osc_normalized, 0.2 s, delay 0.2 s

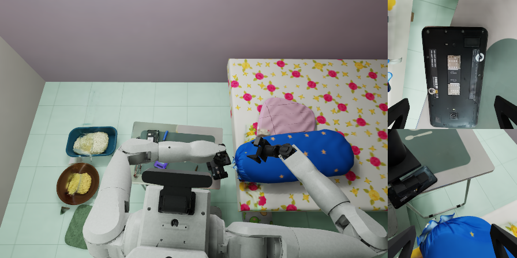R 450 -346 181, 25 66 -70, 94 -35 0, 80. L 384 -177 44, -8 -3 -100, -32 95 0, 89. Camera 34 -45 1362, 40 2 -92, 7 -100 1

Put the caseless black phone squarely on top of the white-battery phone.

[0.000, 0.000, 0.000, 0.000, 0.000, 0.000, -0.78, -0.011, 0.005, -0.068, 0.005, 0.008, -0.003, -0.99]
